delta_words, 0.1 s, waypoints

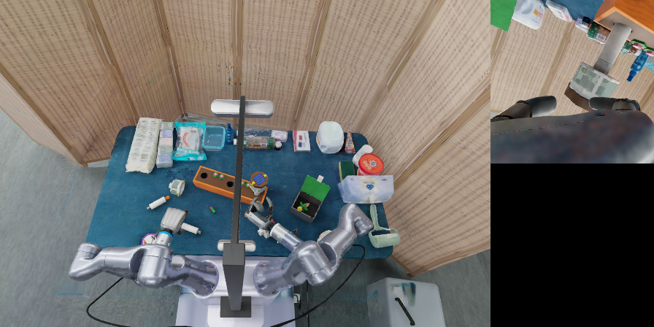R 101 1136 518, 27 13 95, -88 43 19, 38, tips -13 96 122, -23 134 135, -28 82 85, -45 82 78, -63 85 73. L -238 1250 447, 30 95 14, 19 -20 96, 47, tips -3 87 128, 14 131 149, 16 84 79, 34 89 74, 51 88 66. Camera 1331, 2 85 52, 100 -3 0

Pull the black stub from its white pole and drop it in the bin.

R left 21 near 1 tipnear 1 ccw 4 open 7t500501499i500499500 L right 11 down 5 near 2 tipnear 1 cw 1 tipleft 1 close 2
